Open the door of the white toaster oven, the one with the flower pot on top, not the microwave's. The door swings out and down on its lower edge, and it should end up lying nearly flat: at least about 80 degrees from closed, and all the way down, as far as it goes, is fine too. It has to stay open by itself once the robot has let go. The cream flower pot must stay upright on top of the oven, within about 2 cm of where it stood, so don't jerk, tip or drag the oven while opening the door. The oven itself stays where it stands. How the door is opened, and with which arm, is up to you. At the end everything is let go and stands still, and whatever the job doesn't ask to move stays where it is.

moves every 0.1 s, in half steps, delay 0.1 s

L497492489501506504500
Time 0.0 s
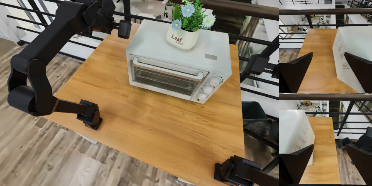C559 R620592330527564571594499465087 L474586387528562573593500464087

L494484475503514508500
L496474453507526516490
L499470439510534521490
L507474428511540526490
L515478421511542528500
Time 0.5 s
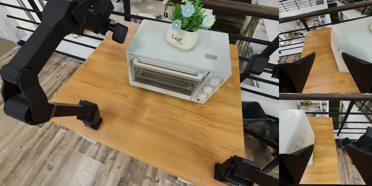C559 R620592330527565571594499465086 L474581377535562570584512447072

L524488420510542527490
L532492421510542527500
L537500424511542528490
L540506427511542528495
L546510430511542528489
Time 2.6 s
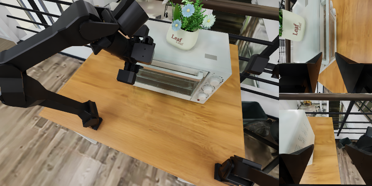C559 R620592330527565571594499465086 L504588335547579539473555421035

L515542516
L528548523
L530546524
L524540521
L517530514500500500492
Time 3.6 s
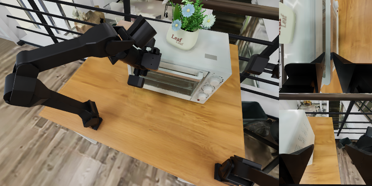C559 R620592330527565571594499465086 L511602342547579540474556421020

L486512458496502501500
L483518446496500501500
L478528435494500503500
L475534429493500504500
L475546429493500504500
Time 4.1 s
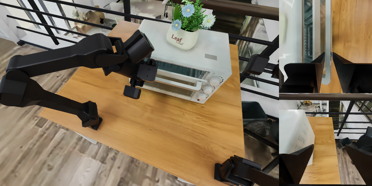C559 R620592330527565571594499465086 L507606329547580537473553420021

L473550431494500503500
L478552438494500503500
L479552445494500503500
L483548457
L487540467496500501500
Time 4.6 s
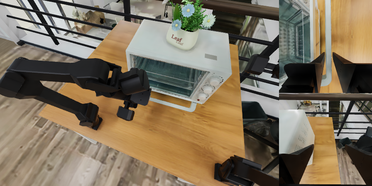C559 R620592330527565571594499465086 L501618314545583533471548417021

L490518479
L490502487
L485476487496498501500
L477460486493498501500
L477452489493500501506
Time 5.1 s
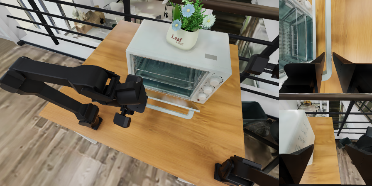C559 R620592330527565571594499465086 L498619309544584531471546416021

L480452494493500501506
L500456514499500501507
L517462534503500500500
L520478531
L515492518
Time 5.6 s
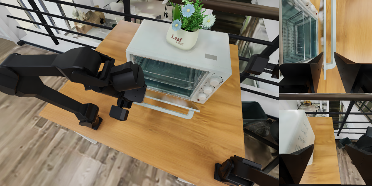C559 R620592330527565571594499465086 L497608312543585529471544415029

L507502507
L503500503
hold
hold
L507516504501500499500
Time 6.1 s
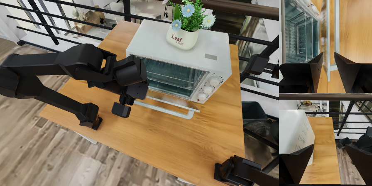C559 R620592330527565571594499465086 L499608313543585529471544415029

L514530509504500499500
L520536511
L520534514
L513532507500500500491
L506528497497500500491
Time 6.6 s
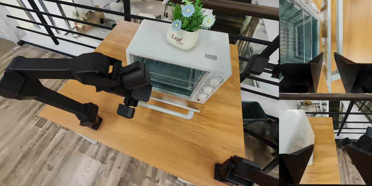C559 R620592330527565571594499465086 L502615315544585531471545416026

L496534479
L490544467497500500506
L486556463499500501507
L487562465496500501508
L489568469496500501509
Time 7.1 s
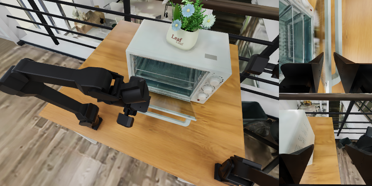C559 R620592330527565571594499465086 L500625309543585529471543415028

L490570473496500501506
L492568480499500501512
L494566486499500501507
L496560493497500500513
L499554499497498500507
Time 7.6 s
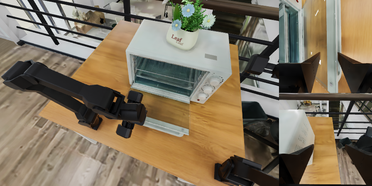C559 R620592330527565571594499465086 L498642304543587526470541414046

L499544501499500501512
L500534503499500501506
L501518504
L500506500
hold
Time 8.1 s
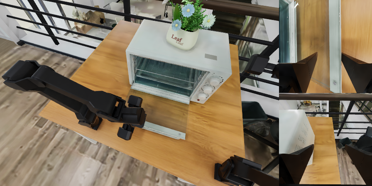C559 R620592330527565571594499465086 L498650304542587525470539413060

hold
hold
hold
L500500503500500500517
L499504501500500500517
L494492497494500500517
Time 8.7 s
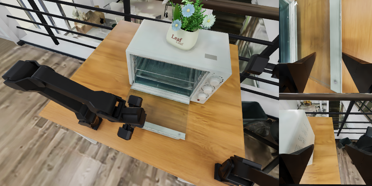C559 R620592330527565571594499465086 L498650304542587525471539413074

L487482493492500503508
L483462489489500503505
L476450484487500504500
L479436487486500506500
L480430489486502506500
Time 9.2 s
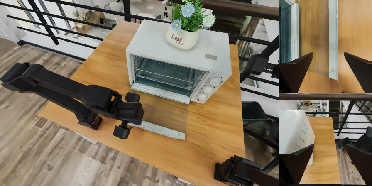C559 R620592330527565571594499465086 L494642302540590519470532410086

L487442493489500503500
L493454496493500501500
L496478499
L499492499
hold
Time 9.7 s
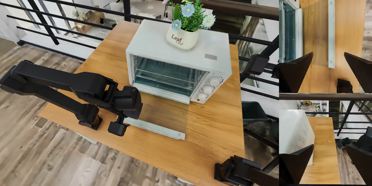C559 R620592330527565571594499465086 L492631301538592512470525408086

hold
hold
hold
hold
hold
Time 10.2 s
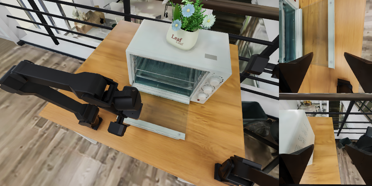C559 R620592330527565571594499465086 L492631301538592512470525408086

hold
hold
hold
hold
hold
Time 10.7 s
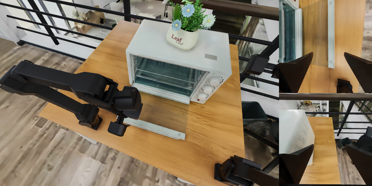C559 R620592330527565571594499465086 L492631301538592512470525408086

hold
hold
hold
hold
hold
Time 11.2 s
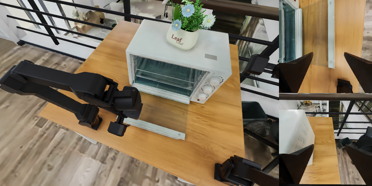C559 R620592330527565571594499465086 L492631301538592512470525408086

done
